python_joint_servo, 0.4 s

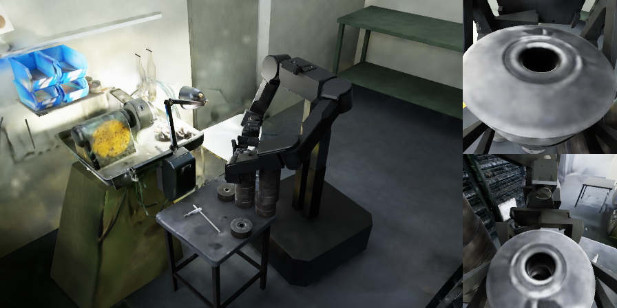R joints -8 19 45 -121 -17 -11 41, 351 19 276, 70 64 -33, 67 -74 -1, 100. L joints 73 -18 -103 63 -8 -71 66, 372 43 223, -69 -58 -42, -67 74 7, 92. Camera 1242 1261 1332, -45 -69 -56, -83 55 0
right.servo_j([-0.141, 0.339, 0.789, -2.119, -0.302, -0.196, 0.722])
right.gripper.move(0.100)
left.servo_j([1.279, -0.313, -1.791, 1.094, -0.144, -1.245, 1.154])
left.gripper.move(0.092)

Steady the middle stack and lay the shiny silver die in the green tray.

right.gripper.move(0.075)
left.servo_j([1.279, -0.313, -1.791, 1.094, -0.146, -1.245, 1.157])
left.gripper.move(0.083)
